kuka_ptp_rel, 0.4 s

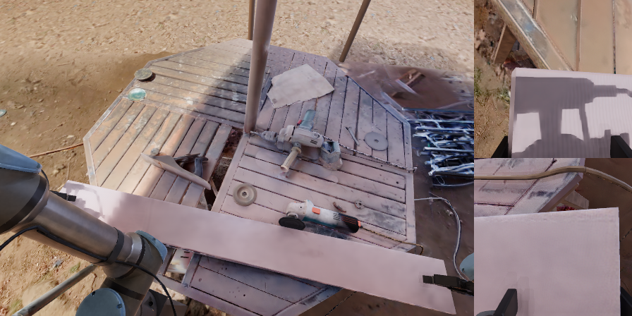R joints -121 -111 -112 -60 115 -41, 403 -569 40, 6 46 -89, 13 -88 -45, 88. L joints -3 -111 -111 -72 70 83, 248 732 44, 35 -39 -85, 7 -89 44, 88. Camera 125 2 901, 51 18 -84, 33 -94 0

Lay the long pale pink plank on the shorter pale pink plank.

R: PTP_REL {A1 -0.24, A2 -0.39, A3 0.17, A4 0.24, A5 -0.18, A6 -0.19}
L: PTP_REL {A1 0.06, A2 -0.34, A3 -0.09, A4 0.86, A5 0.02, A6 -0.02}
L: GRIP(87.4)
